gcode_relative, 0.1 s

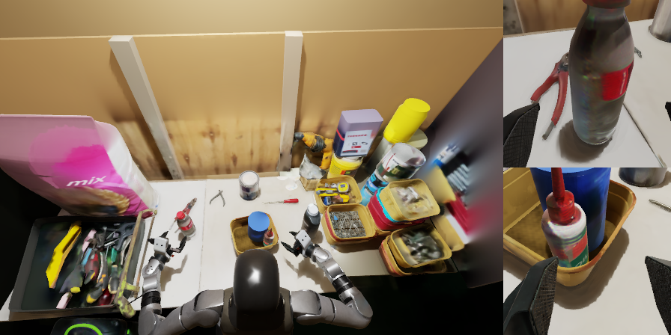R 266 -137 130, 61 69 -40, 74 -67 -2, 56. L 273 340 137, 93 -24 -27, -24 -97 3, 82. Camera -86 24 1065, 62 0 -78, 1 -100 1

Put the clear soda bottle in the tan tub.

T1 G91 G1 X0.5 Y-2.7 Z1.6 A0.7 B-0.4 C-0.9 S56.1
T2 G91 G1 X0.2 Y-0.2 Z0.4
